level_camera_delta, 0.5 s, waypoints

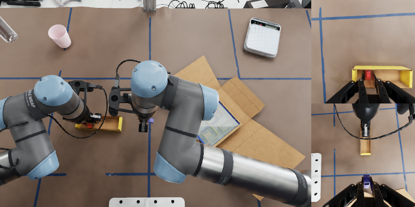R -36 677 194, -8 100 0, 5 1 100, 22. L -253 767 203, 0 100 0, 100 0 -5, 30. Camera 792, 1 94 35, 100 -1 0

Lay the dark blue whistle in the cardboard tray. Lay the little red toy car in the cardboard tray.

R500500500500500500478 L500448501500500500499
